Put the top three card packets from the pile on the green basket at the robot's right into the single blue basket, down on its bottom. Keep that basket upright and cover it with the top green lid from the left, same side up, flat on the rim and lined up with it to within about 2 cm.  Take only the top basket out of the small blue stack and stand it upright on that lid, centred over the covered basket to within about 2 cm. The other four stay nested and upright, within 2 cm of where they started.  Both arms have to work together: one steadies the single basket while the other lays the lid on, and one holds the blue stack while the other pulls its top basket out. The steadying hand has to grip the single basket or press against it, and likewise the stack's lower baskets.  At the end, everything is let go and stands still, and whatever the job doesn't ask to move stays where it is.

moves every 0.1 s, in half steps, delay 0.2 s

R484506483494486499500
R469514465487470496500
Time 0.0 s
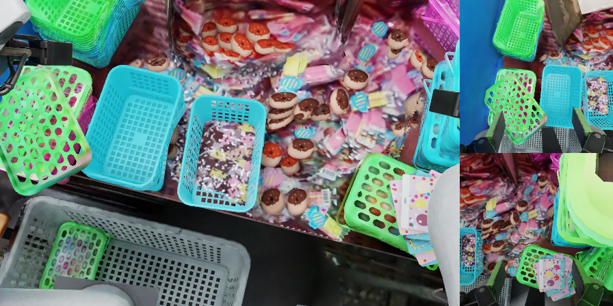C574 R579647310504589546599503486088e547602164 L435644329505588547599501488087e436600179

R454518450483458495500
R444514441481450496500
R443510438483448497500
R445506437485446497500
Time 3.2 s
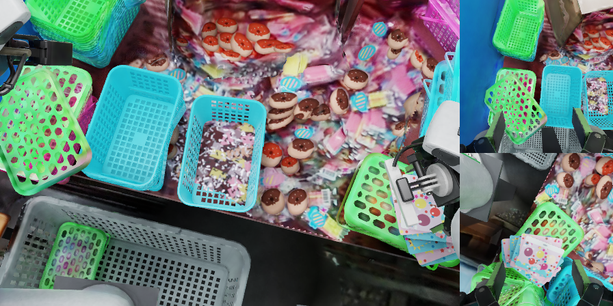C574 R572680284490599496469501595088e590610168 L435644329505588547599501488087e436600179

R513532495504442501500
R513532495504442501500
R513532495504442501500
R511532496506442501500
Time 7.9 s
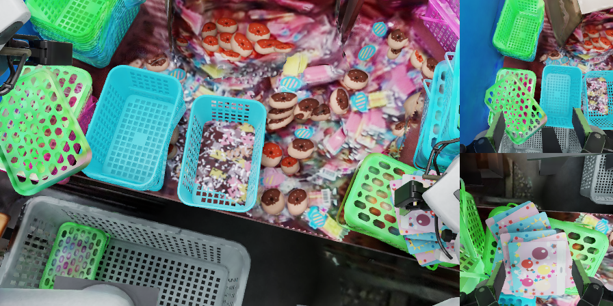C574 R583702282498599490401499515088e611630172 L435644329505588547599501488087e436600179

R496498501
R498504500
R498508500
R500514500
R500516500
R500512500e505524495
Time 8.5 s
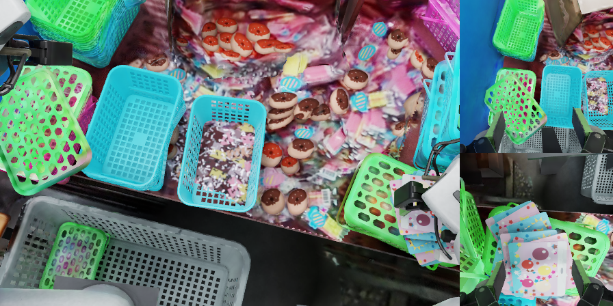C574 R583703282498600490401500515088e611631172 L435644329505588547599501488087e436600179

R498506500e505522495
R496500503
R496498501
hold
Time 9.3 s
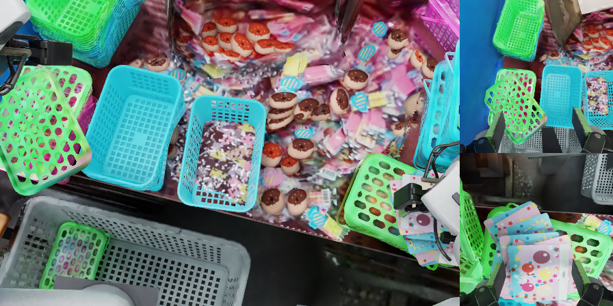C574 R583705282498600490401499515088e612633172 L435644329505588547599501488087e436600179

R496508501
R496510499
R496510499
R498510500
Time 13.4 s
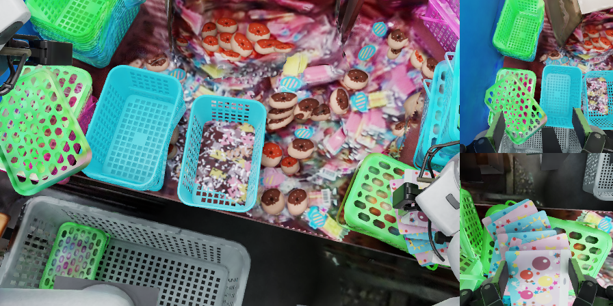C574 R582703283500600493402501517080e613634172 L435644329505588547599501488087e436600179

R410482529495542505490
R429488524493532503490
R429492522490534500490
R427496522490538500490
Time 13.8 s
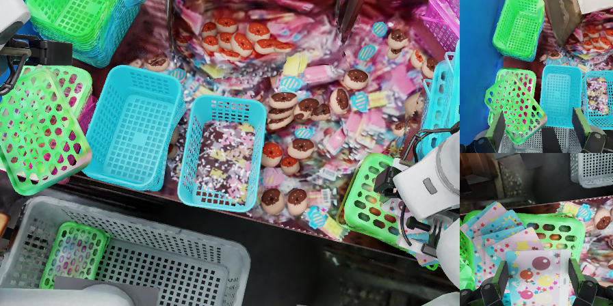C574 R572701287496600495406498535080e616632177 L435644329505588547599501488087e436600179

R440494518492532500490
R435494521491536498490
R429496524491540498490
R441494519492534500490e500430577
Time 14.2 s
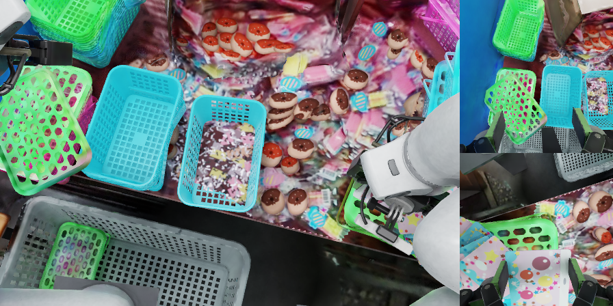C574 R562701290494600496414497551080e620626186 L435644329505588547599501488087e436600179

R435496523491536498490e499426590
R428496526492540500490
R440492526492532500490
R434494529490536500490
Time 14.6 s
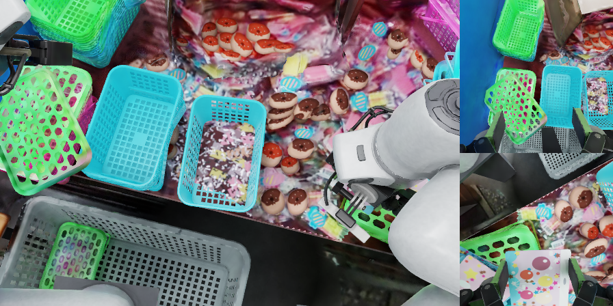C574 R552702293493600497425497567080e621619196 L435644329505588547599501488087e436600179

R429494534489540498490
R443494531491534498490
R437496534491536498490
R430498540491542498490
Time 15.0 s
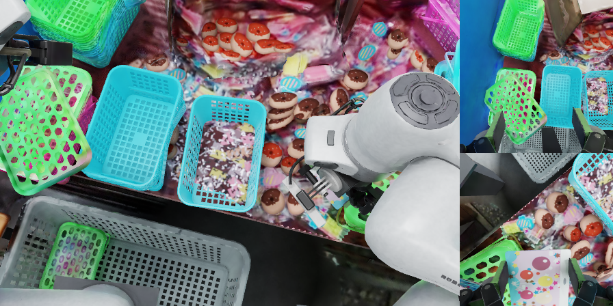C574 R541703296491600498439496579080e621612206 L435644329505588547599501488087e436600179

R444496535493536497490
R436498539493538495490
R428500540493542495490e433424598
R440498536493534497490e441438585
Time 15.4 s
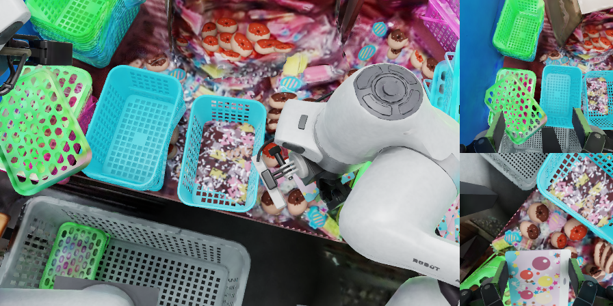C574 R532703300490600499455497589080e617604217 L435644329505588547599501488087e436600179

R432498539493538497490
R425498543493542497490
R440496540493536497490
R433500543495538495490
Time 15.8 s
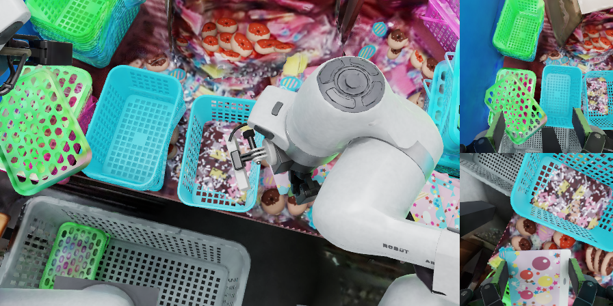C574 R522704303489599499473498596080e611597227 L435644329505588547599501488087e436600179

R425500547495542495490
R437500543497536494490
R431502546497534494490
R428504548499536494490
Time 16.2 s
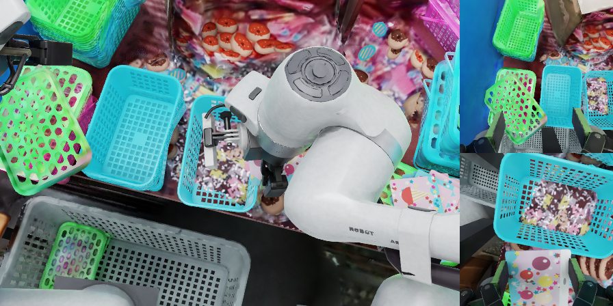C574 R513705307488599500492499600080e602590236 L435644329505588547599501488087e436600179

R443502541499528494490
R445504541499522494490
R446506539499518494490
R456504535499514496490
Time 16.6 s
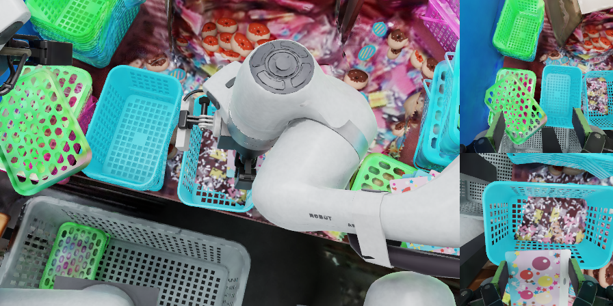C574 R504706310489599501507500600080e591585243 L435644329505588547599501488087e436600179

R457506533501508496490
R459506530502506498490
R461506528
R468502526
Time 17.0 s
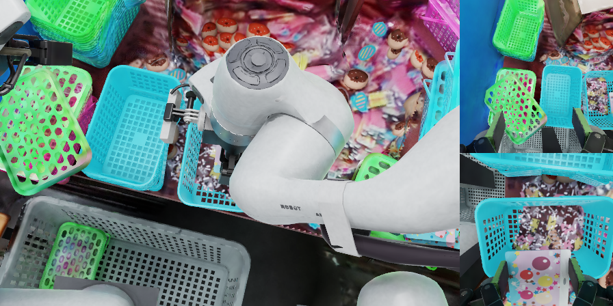C574 R499709312490600501512501599080e583582247 L435644329505588547599501488087e436600179

R470498526
R470498526
R468498526
R468498526
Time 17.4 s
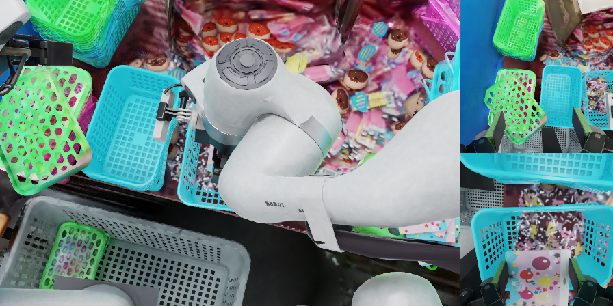C574 R496711313490599501513501599080e578581249 L435644329505588547599501488087e436600179

R468498526
R473496528
R476492525
R480490524
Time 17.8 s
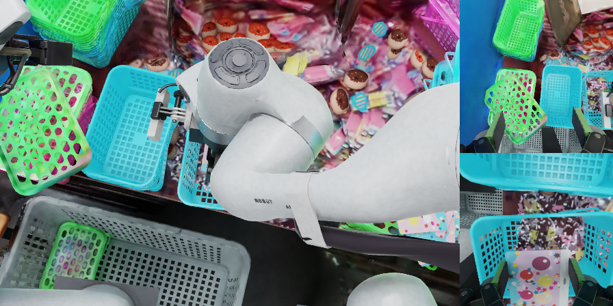C574 R494712314490599500514501599080e574581251 L435644329505588547599501488087e436600179

R484488523
R484486521
R484486521
R484486521
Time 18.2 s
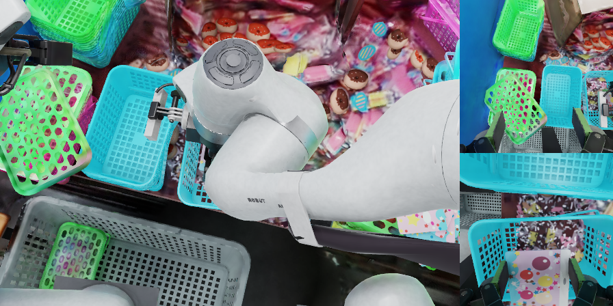C574 R493713314491600501514501599080e572580251 L435644329505588547599501488087e436600179

R484486521
R484486521
R483486519
R487490519
R492494512
R495498507
R497498505
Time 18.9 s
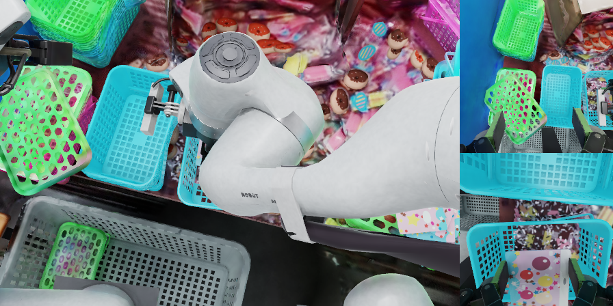C574 R492711316490600501514500599080e571580251 L435644329505588547599501488087e436600179

R496498503
R496496503
R496496503
R496496503
R496496503
R496496503
R496498503
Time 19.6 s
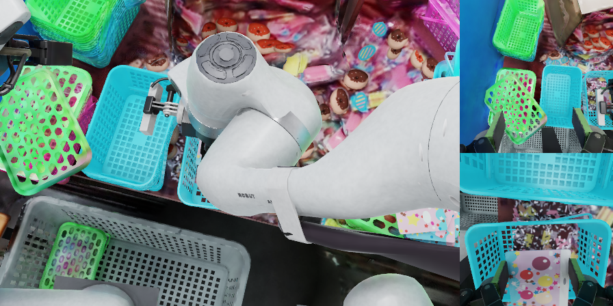C574 R492711316491600502514500599080e569579251 L435644329505588547599501488087e436600179

hold
hold
hold
hold
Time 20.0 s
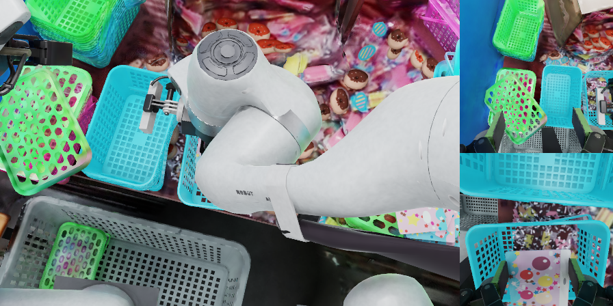C574 R492711317490600501514500599080e569579251 L435644329505588547599501488087e436600179

hold
hold
hold
hold
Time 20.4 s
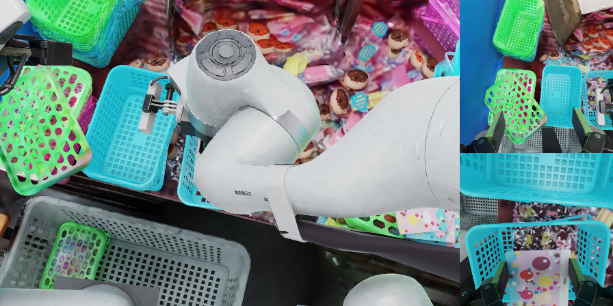C574 R491711317491600501514500599080e569579251 L435644329505588547599501488087e436600179

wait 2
R500526500
R498552500499500504490
R498574498
R501586496503498504490
R500586492
